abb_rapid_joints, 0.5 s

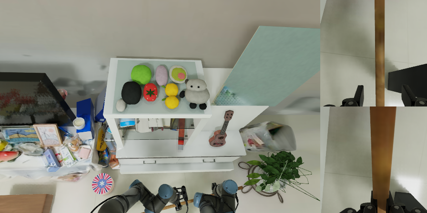R joints -105 -84 -150 -40 88 66, 216 -483 426, -9 -4 -100, -99 -15 9, 14. L joints -134 -115 -129 -15 67 35, 190 -244 406, -15 -43 -89, -97 -9 21, 55. Camera 149 -2 1774, 50 -9 -86, -4 -100 8
T_ROB_R: MoveAbsJ [-104.9,-83.5,-150.5,-40.0,88.1,66.4], vmax, fine, tool0;
T_ROB_R: g_MoveTo 13.6;
T_ROB_L: MoveAbsJ [-134.1,-115.1,-128.9,-14.8,67.2,35.3], vmax, fine, tool0;
T_ROB_L: g_MoveTo 55.2;

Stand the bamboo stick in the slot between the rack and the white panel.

T_ROB_R: MoveAbsJ [-102.1,-82.6,-145.6,-42.3,84.7,64.1], vmax, fine, tool0;
T_ROB_R: g_MoveTo 0.3;
T_ROB_L: MoveAbsJ [-133.6,-113.7,-129.3,-15.9,67.1,35.8], vmax, fine, tool0;
T_ROB_L: g_MoveTo 54.7;
